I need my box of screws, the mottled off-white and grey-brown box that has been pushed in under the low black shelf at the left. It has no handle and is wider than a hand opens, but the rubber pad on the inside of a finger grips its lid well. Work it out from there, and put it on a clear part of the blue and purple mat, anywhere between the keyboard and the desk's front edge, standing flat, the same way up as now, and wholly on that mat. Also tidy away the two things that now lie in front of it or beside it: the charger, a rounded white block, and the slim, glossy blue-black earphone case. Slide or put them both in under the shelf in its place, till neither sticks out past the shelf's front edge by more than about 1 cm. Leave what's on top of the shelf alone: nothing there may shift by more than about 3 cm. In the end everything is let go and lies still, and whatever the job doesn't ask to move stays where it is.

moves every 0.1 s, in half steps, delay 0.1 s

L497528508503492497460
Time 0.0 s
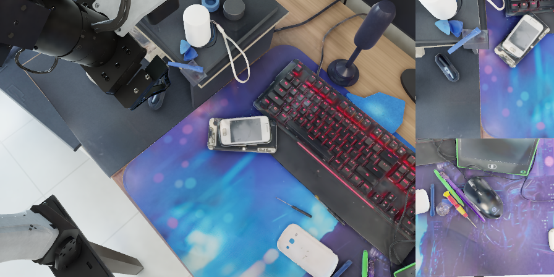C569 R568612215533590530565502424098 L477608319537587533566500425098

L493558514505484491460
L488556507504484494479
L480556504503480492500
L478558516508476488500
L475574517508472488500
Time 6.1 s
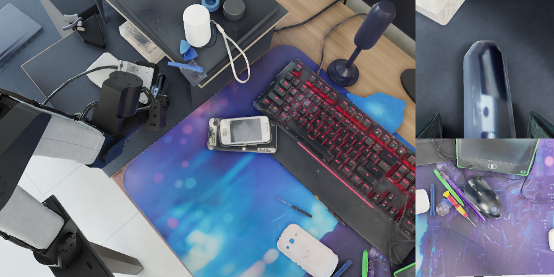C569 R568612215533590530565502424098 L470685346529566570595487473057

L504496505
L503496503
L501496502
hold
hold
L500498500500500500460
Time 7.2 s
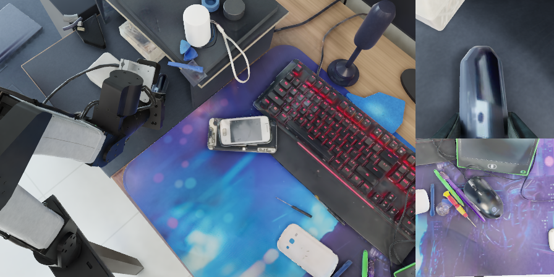C569 R568612215533590530565502424098 L471684347530565570595487472030

L490478496
L476456490
L456434492504504498490
L445418499507508497490
L437434509506514500490
L438450522508522499490
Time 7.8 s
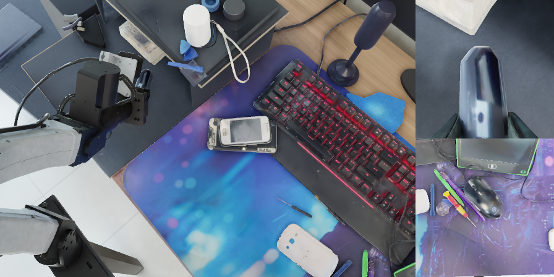C569 R568612215533590530565502424098 L462676345528567568596488473030

L445460529509526501490
L446470527507532501490
L449474528509534501490
L447480533509534501490
L448492530506534500490
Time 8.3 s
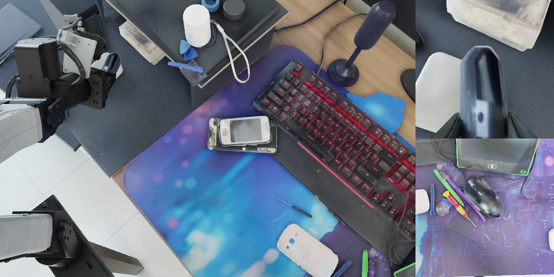C569 R568612215533590530565502424098 L445670352533566567593489465030

L446496531506534500490
L445494534506532500490
L443494535509532501490
L442494537511532500490
L442498537511530500490
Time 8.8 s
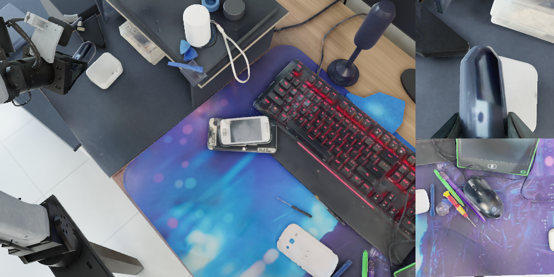C569 R568612215533590530565502424098 L429670359541567562588489454030

L443506539511530500490
L443514541512530502490
L445520540512530502490
L454528534509528501490
L464530528509524501490
